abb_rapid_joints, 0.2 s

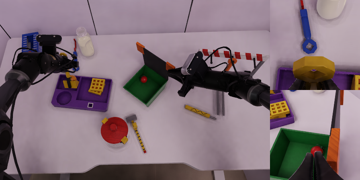R joints 7 102 -51 -85 -43 49, 386 -100 171, 45 76 -47, 86 -51 -1, 0. L joints -3 102 -70 0 30 -1, 450 275 145, 52 -5 -85, -7 -100 2, 14. Camera -6 7 850, 44 2 -90, -1 -100 -3
T_ROB_R: MoveAbsJ [6.7,102.4,-51.4,-84.6,-43.0,49.3], vmax, fine, tool0;
T_ROB_R: g_MoveTo 0.0;
T_ROB_L: MoveAbsJ [-3.3,101.9,-70.2,-0.5,29.6,-1.1], vmax, fine, tool0;
T_ROB_L: g_MoveTo 13.7;

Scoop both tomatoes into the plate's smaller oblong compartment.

T_ROB_L: MoveAbsJ [-3.4,109.0,-81.5,-0.3,42.4,-0.8], vmax, fine, tool0;
T_ROB_L: g_MoveTo 0.0;
